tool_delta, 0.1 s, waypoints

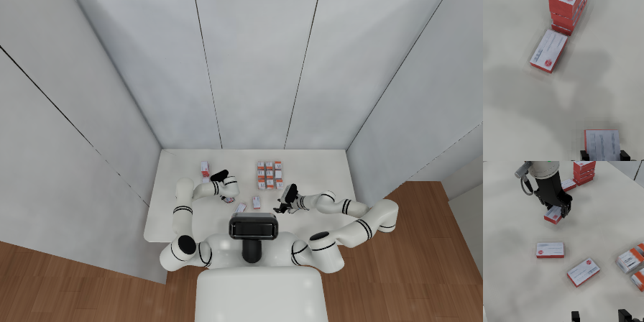R 160 1238 451, -48 84 25, 46 0 89, 49. L -109 1335 541, -13 97 23, 87 0 49, 36. Camera 1396, -2 87 50, 100 2 0

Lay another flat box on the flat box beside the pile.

R500500500499500501501 L535485495500500500485
